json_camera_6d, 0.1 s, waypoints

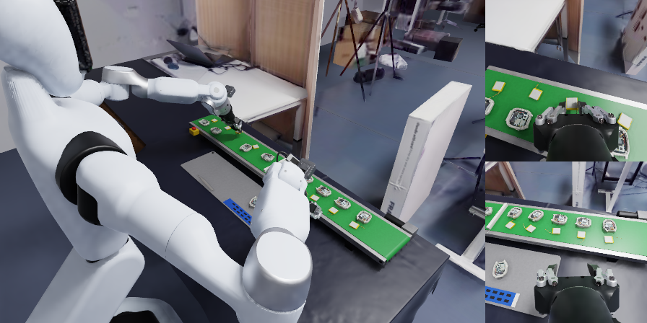R 206 159 1036, 37 38 84, 77 37 -51, 65. L -19 -142 1525, 32 40 86, 83 32 -45, 24. Camera 854, 1 -82 -58
{"right": {"position": [0.206, 0.159, 1.036], "rotation": [0.511, -0.845, 0.158, 0.774, 0.372, -0.513], "gripper": 0.065}, "left": {"position": [-0.019, -0.142, 1.525], "rotation": [0.459, -0.858, 0.231, 0.830, 0.322, -0.455], "gripper": 0.024}}

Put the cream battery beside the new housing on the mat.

{"right": {"position": [0.262, 0.194, 0.988], "rotation": [0.556, -0.825, 0.105, 0.713, 0.409, -0.569], "gripper": 0.066}, "left": {"position": [-0.018, -0.147, 1.523], "rotation": [0.458, -0.860, 0.223, 0.829, 0.323, -0.456], "gripper": 0.010}}
